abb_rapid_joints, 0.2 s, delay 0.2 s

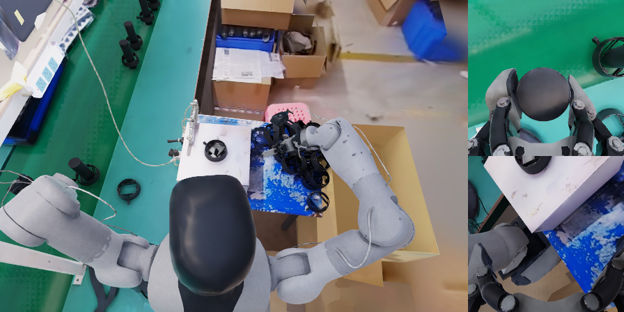R joints -114 52 109 -92 68 -34 57, 438 -175 304, 13 69 -71, 70 -58 -43, 125. L joints 100 70 -37 -126 -100 13 3, 213 636 202, 16 60 -78, 95 -30 -3, 54. Camera -83 -49 1163, 49 1 -87, 7 -100 3
T_ROB_R: MoveAbsJ [-113.8,52.4,108.6,-91.9,68.2,-33.7,57.0], vmax, fine, tool0;
T_ROB_R: g_MoveTo 125.4;
T_ROB_L: MoveAbsJ [100.0,70.1,-37.5,-126.1,-99.7,13.3,3.2], vmax, fine, tool0;
T_ROB_L: g_MoveTo 53.8;

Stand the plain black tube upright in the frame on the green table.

T_ROB_R: g_MoveTo 125.8;
T_ROB_L: MoveAbsJ [105.2,76.8,-58.0,-125.6,-114.6,26.2,1.8], vmax, fine, tool0;
T_ROB_L: g_MoveTo 27.3;
